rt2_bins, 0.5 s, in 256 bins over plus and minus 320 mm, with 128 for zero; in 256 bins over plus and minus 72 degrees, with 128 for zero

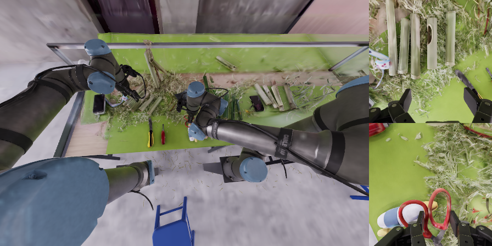R 354 -82 86, 0 0 -100, 96 -29 0, 47. L 469 296 193, 0 -1 -100, -52 -85 1, 87. Camera 48 15 760, 38 -7 -92, -8 -100 4

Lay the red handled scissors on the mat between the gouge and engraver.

0 108 149 127 128 128 211 235 128 128 128 128 128 128 0
